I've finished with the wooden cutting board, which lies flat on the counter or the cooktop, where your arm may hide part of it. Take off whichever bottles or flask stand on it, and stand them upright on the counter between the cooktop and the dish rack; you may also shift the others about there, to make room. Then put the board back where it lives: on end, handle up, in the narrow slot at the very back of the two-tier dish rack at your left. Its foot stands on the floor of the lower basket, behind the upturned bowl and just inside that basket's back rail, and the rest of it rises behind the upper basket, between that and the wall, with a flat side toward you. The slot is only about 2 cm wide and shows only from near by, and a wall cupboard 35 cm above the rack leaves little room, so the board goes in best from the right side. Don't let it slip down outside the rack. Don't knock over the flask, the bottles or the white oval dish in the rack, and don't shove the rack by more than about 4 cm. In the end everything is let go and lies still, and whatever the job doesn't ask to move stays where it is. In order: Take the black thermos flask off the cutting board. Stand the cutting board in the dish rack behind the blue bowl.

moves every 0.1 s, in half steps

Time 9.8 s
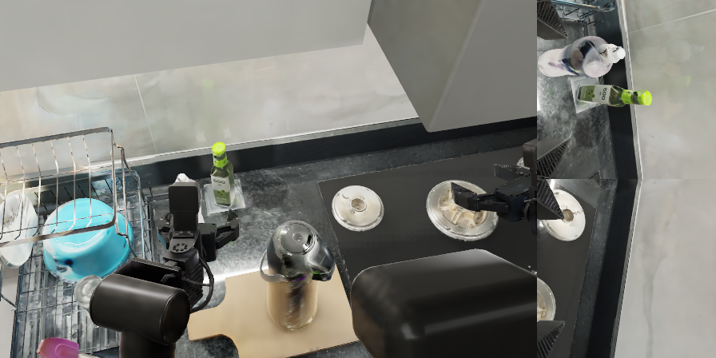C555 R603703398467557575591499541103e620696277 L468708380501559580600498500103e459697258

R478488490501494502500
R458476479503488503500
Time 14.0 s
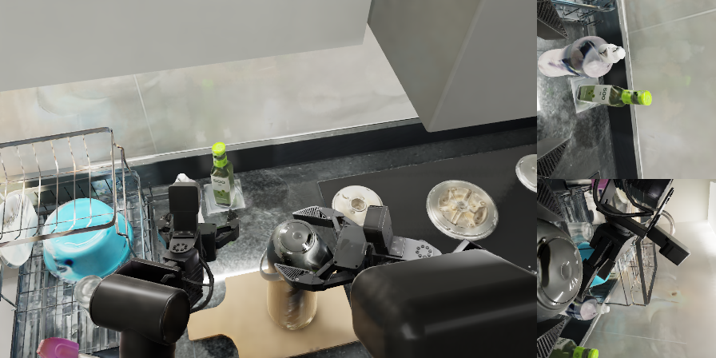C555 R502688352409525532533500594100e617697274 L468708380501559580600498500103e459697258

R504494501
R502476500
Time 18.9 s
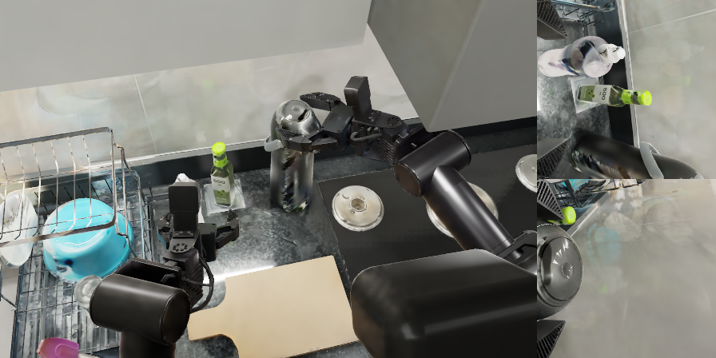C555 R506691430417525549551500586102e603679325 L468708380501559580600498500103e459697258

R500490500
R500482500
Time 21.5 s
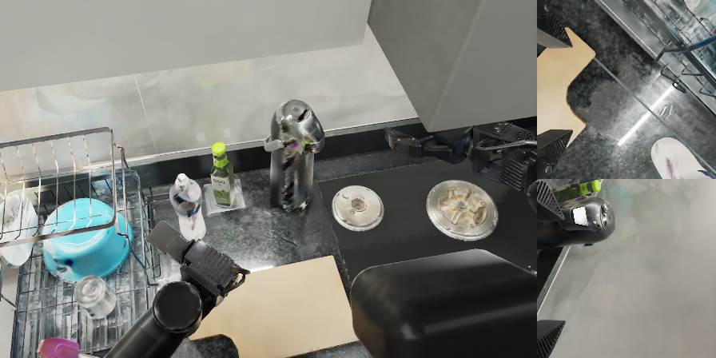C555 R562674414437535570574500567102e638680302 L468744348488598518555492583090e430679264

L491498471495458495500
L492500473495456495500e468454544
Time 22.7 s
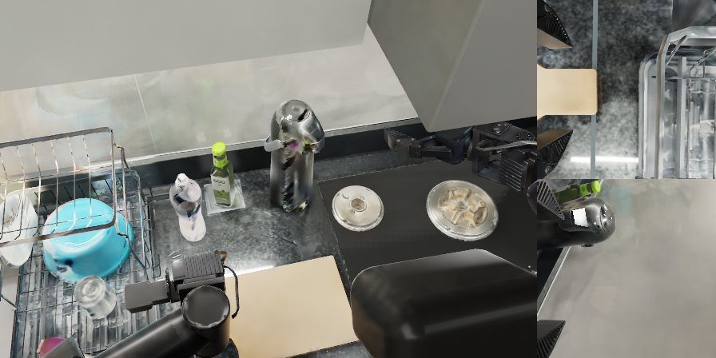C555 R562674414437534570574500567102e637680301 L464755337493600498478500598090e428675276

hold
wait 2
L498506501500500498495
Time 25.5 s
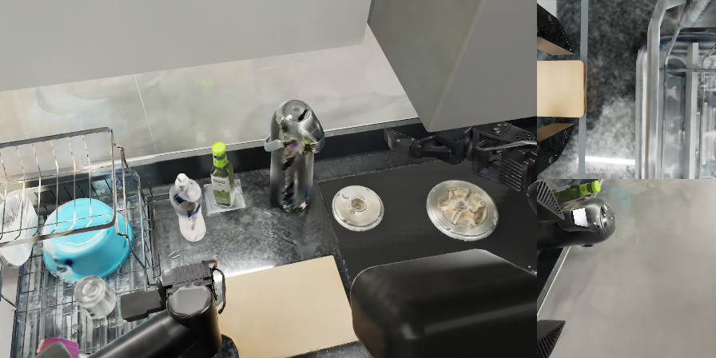C555 R562674414437534570574500567102e637680301 L463764337500600500478500598078e426673274

L500488502500500500460
L498494501502500500460
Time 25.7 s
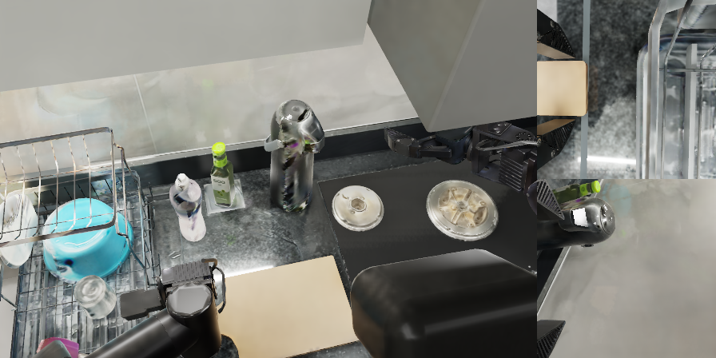C555 R562674414437534570574500567102e637680301 L463764338500600500478500598070e426673275

L498498500500500500460
L498500500500500500460
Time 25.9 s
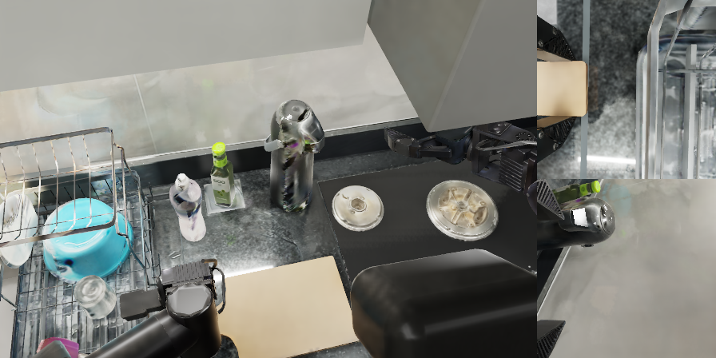C555 R562674414437534570574500567102e637680301 L463763337500600500478500598060e426673274

L498500501500500500460
L500498502500500500460
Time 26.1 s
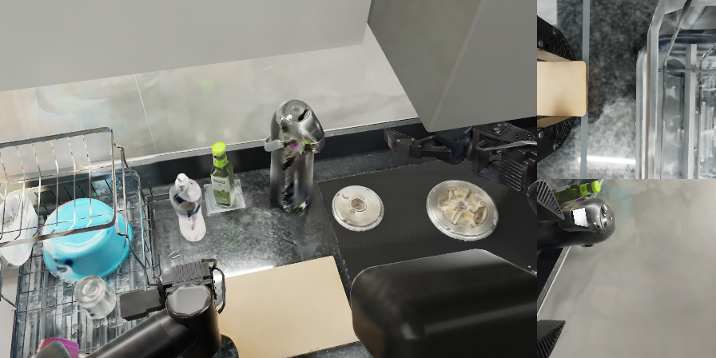C555 R562674414437534570574500567102e637680301 L463763337500600500478500598060e426672274

L498486501
L498476501
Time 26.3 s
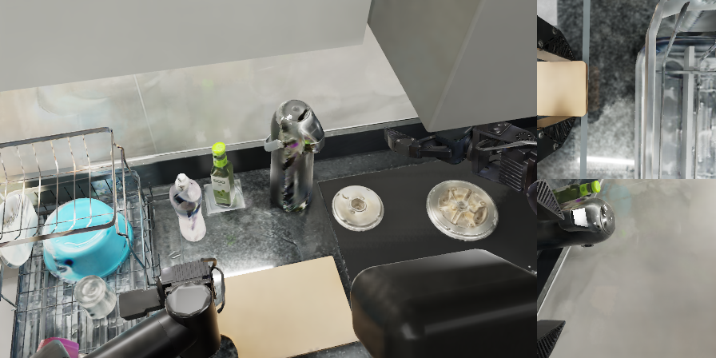C555 R562674414437534570574500567102e637680301 L462762337500600500478500598060e425672275

L500458502
L501446502
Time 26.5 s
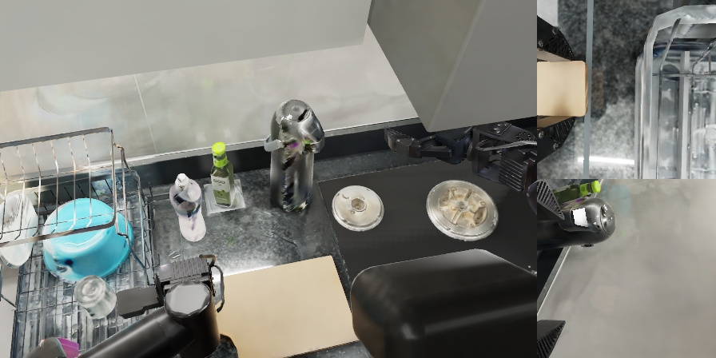C555 R562674414437534570574500567102e637680301 L462758337500600499478501597060e424670275

L500464506
L500486506
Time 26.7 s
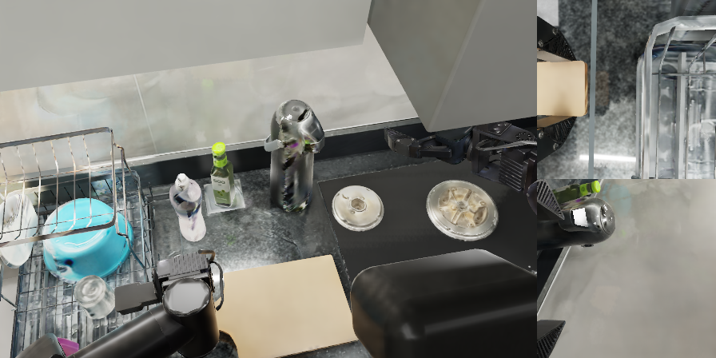C555 R562674414437534570574500567102e637680301 L462755337500600500478500598060e423669275

hold
hold
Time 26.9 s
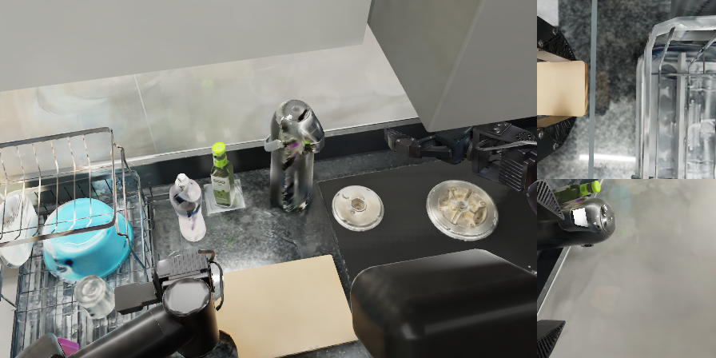C555 R562674414437534570574500567102e637680301 L462755337500600500478500598060e423669275

hold
L496476516500506508490
L493456529499510514490
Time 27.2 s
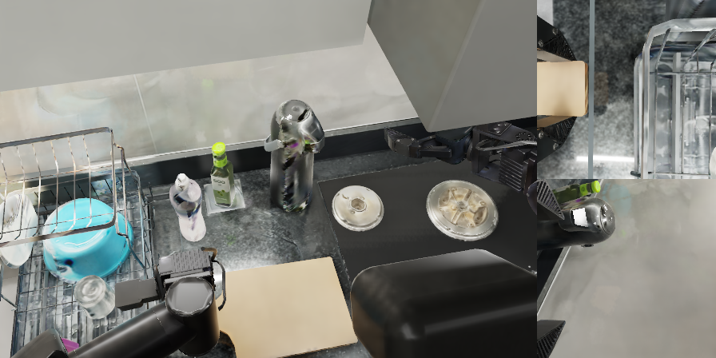C555 R562674414437534570574500567102e637680301 L461752338496600499480501598060e423668278

L491428553500516523490
L488410565499520529490
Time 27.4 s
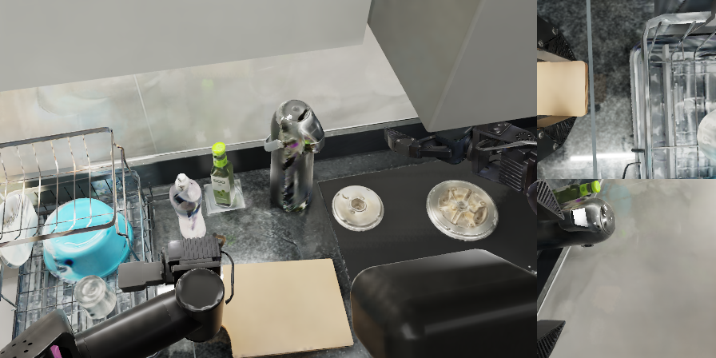C555 R562674414437534570574500567102e637680301 L461745341487599497486501599060e424664285

L491406578501524529490e508386632
L486398587504526532490
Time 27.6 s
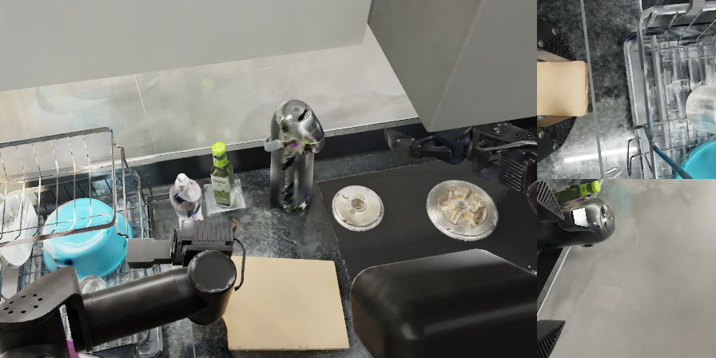C555 R562674414437534570574500567102e637680301 L460740345481598496492502600060e424657295

L492394595508528533490
L501402593509528531490
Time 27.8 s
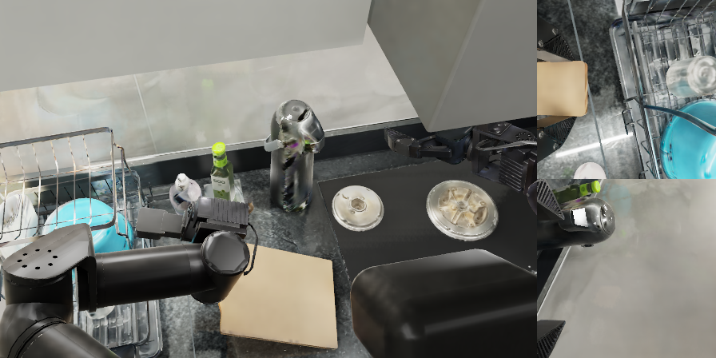C555 R562674414437534570574500567102e637680301 L460729355467594500504501600060e429643308

L511414587507530529490
L516420583507530529490
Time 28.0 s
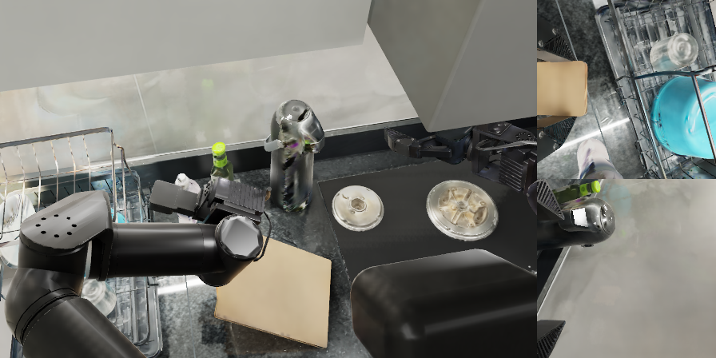C555 R562674414437534570574500567102e637680301 L461721363458591506514500599060e434634315

L524426576508530527490
L531430574508530525490
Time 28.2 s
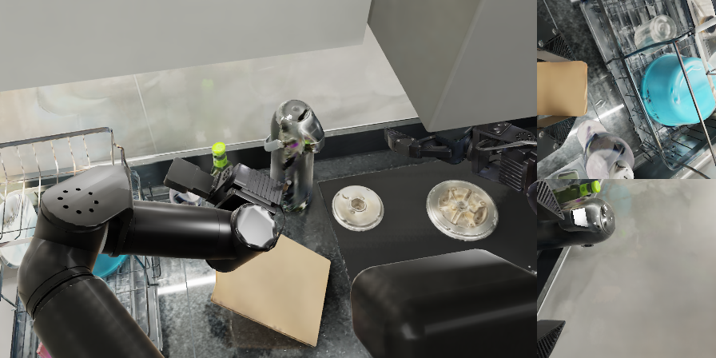C555 R562674414437534570574500567102e637680301 L463714370451586512525500597060e440627320

L537436567511530523490
L540440564511530523490
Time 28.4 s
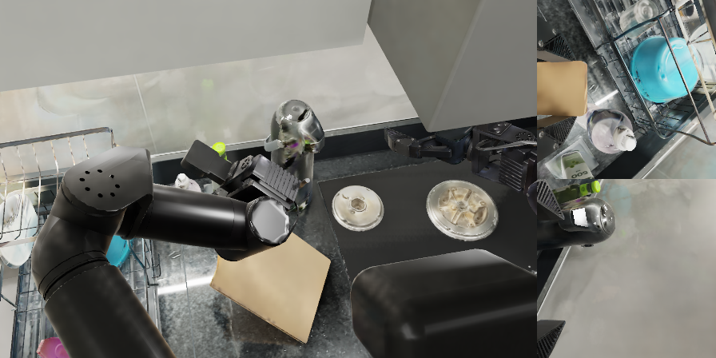C555 R562674414437534570574500567102e637680301 L467709376446582521535500594060e445621324

L545444557511532523490e569438530
L548446554511532521490e568438523
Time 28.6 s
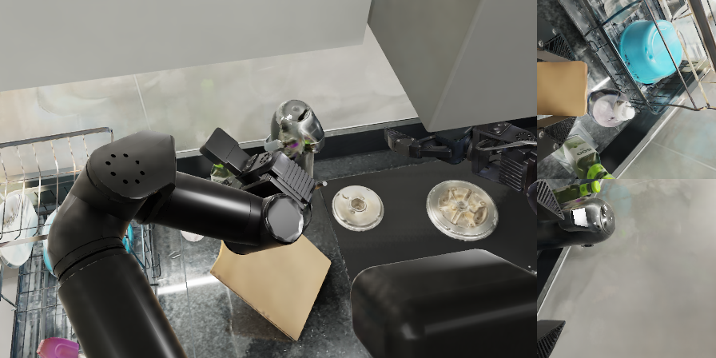C555 R562674414437534570574500567102e637680301 L470705380444578527543500590060e450617326

L554448547514534520490
L556452541514532518490
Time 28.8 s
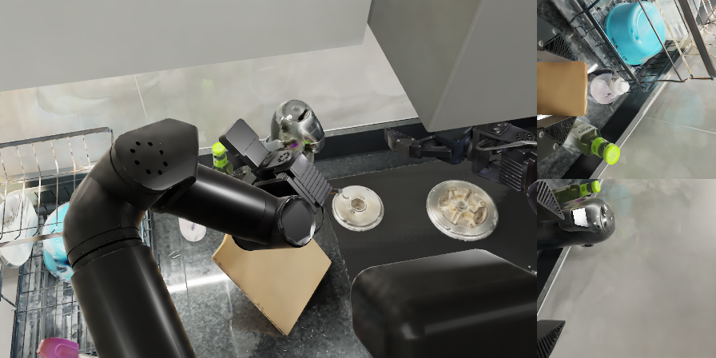C555 R562674414437534570574500567102e637680301 L477699386442571540556499583060e457611328

L556460533512532518490
L556462531514534518490e564452506
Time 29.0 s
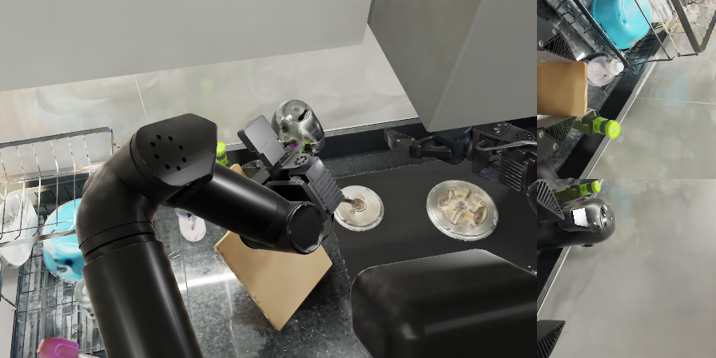C555 R562674414437534570574500567102e637680301 L483695389443566549565499576060e463608329

L558466523515534516490e565452502
L557462519515534516490
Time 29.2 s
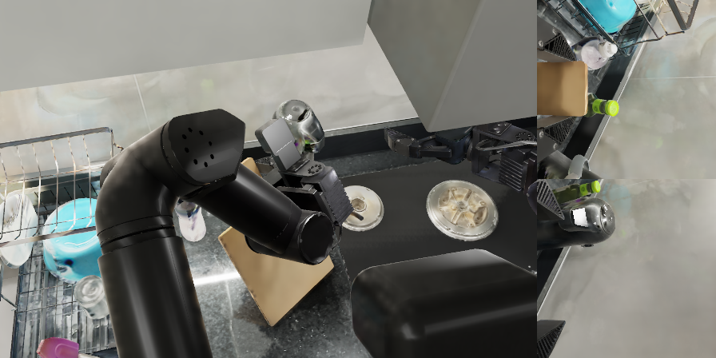C555 R562674414437534570574500567102e637680301 L489692391447560559574499567060e469604329

L554466514515534512490
L553470509515534512490
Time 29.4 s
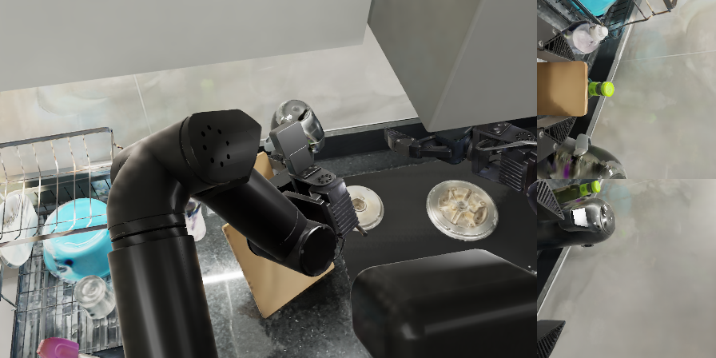C555 R562674414437534570574500567102e637680301 L493689392451556567580499560060e472602329

L551472503515534512490
L548474500516534510490
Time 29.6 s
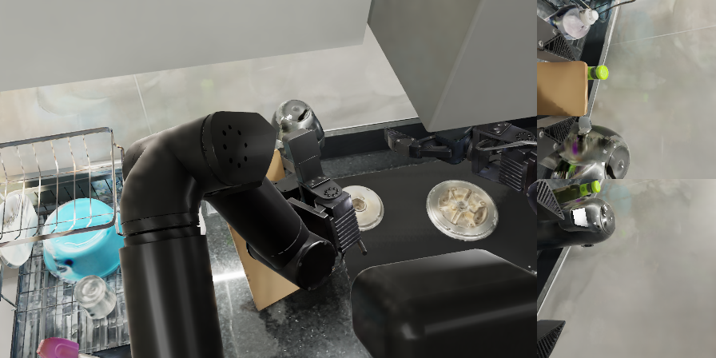C555 R562674414437534570574500567102e637680301 L500686392460549577588499547060e477599329

L542474496516534508490
L541474494516534508490
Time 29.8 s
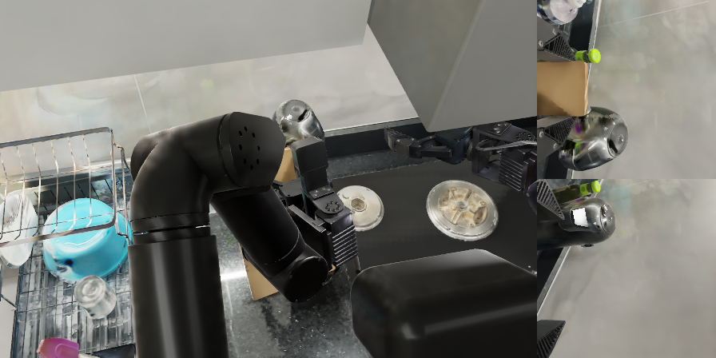C555 R562674414437534570574500567102e637680301 L505683392469543585594499534060e479598329

L532478489515532508490
L526480488515530506490
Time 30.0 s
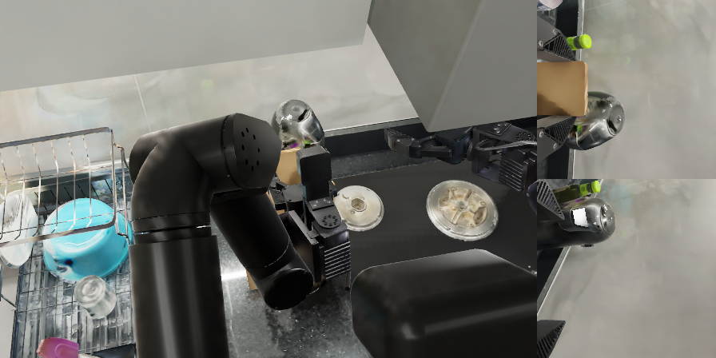C555 R562674414437534570574500567102e637680301 L508681391477538589597499525060e478598329

L522478485516532504490
L520480485516532502490
